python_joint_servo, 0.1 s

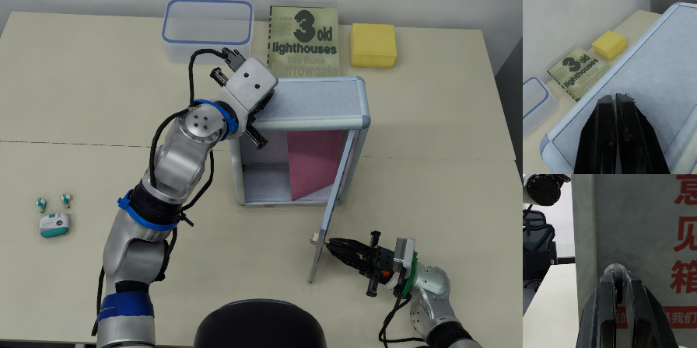R joints -21 -52 41 19 78 -40 71, 265 -111 144, 29 91 29, 96 -29 -2, 5. L joints -91 26 -24 22 -25 64 -26, 454 -5 295, 72 -56 -41, -68 -68 -28, 0. Camera 2 3 870, 48 0 -88, 0 -100 0
right.servo_j([-0.360, -0.908, 0.712, 0.330, 1.358, -0.706, 1.232])
right.gripper.move(0.005)
left.servo_j([-1.586, 0.450, -0.414, 0.377, -0.428, 1.111, -0.445])
left.gripper.move(0.000)

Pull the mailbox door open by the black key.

right.servo_j([-0.396, -0.907, 0.690, 0.419, 1.434, -0.647, 1.385])
right.gripper.move(0.000)
left.servo_j([-1.556, 0.446, -0.424, 0.392, -0.440, 1.163, -0.448])
